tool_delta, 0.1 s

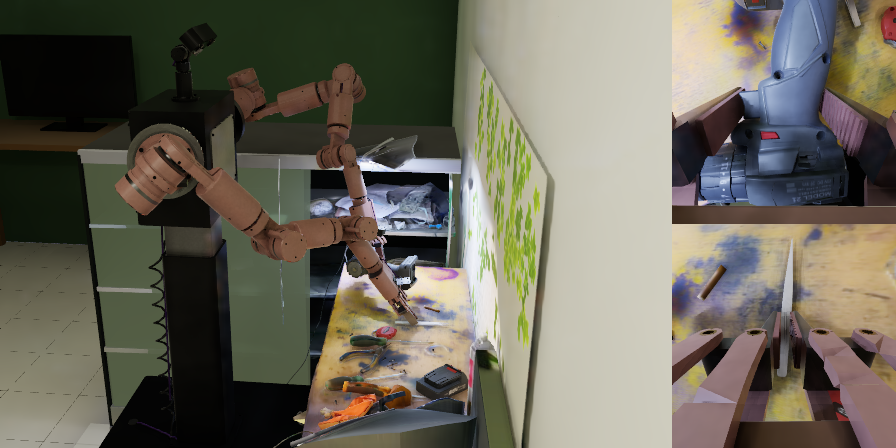R 200 907 1765, 53 83 15, -1 18 -98, 8. L 115 834 1927, 25 95 -18, -49 -3 -87, 63. Camera 931, 0 34 94, 100 0 0

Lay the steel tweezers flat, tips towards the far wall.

R498501503500500500492 L500500500500500500478
